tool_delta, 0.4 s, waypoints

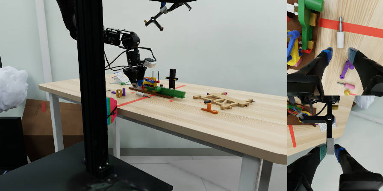R 82 -135 910, -55 69 47, -65 -71 27, 15. L -25 182 885, 16 99 -4, -50 4 -87, 31. Camera 230, 0 25 97, 100 0 0

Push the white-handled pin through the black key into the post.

R500500500500500500485 L500503530496495496499
